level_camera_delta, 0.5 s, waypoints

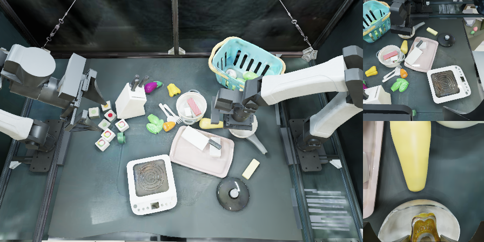R 239 794 367, -1 99 16, 7 -16 98, 45. L -214 539 267, 75 66 -3, -4 0 -100, 73. Camera 827, 0 91 42, 100 0 0

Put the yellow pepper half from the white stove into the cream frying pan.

R501507496499501497490 L500500500500500500500
